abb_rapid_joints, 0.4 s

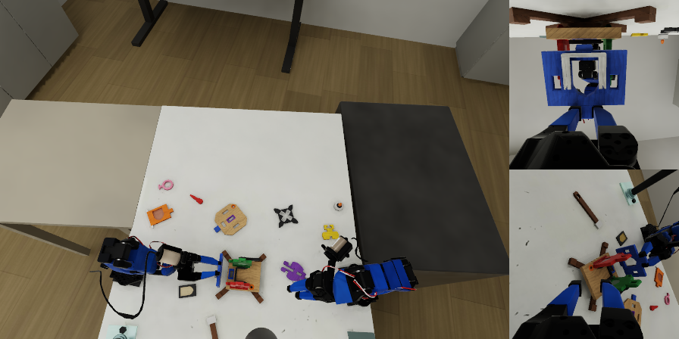R joints -1 -67 47 61 -29, -37 -127 150, -18 73 -66, 39 67 63, 24. L joints -8 -4 85 -78 92, 10 73 100, 1 -100 -5, 100 1 1, 15. Camera -90 -19 824, 47 2 -88, 8 -100 2
T_ROB_R: MoveAbsJ [-1.4,-66.7,47.5,61.4,-29.4], vmax, fine, tool0;
T_ROB_R: g_MoveTo 23.7;
T_ROB_L: MoveAbsJ [-7.7,-3.6,84.5,-78.3,92.2], vmax, fine, tool0;
T_ROB_L: g_MoveTo 15.1;

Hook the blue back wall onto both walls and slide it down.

T_ROB_R: g_MoveTo 24.0;
T_ROB_L: MoveAbsJ [-7.2,5.6,78.6,-82.7,92.7], vmax, fine, tool0;
T_ROB_L: g_MoveTo 0.0;
